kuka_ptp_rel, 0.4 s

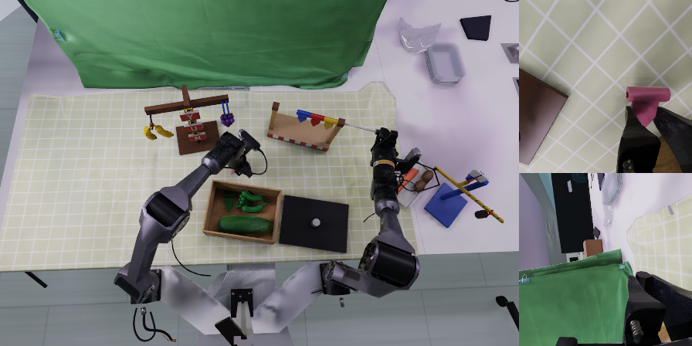R joints -25 89 -43 -20 -27 103, 416 -450 187, 90 -27 -34, -33 9 -94, 17. L joints -40 127 -103 1 64 9, 367 6 34, 4 -6 -100, -74 -67 1, 29. Camera 22 1 1045, 30 -7 -95, -4 -100 6

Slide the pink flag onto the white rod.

R: GRIP(10.6)
L: PTP_REL {A1 -1.44, A2 0.81, A3 0.36, A4 -4.67, A5 -9.42, A6 2.42}
L: GRIP(19.1)
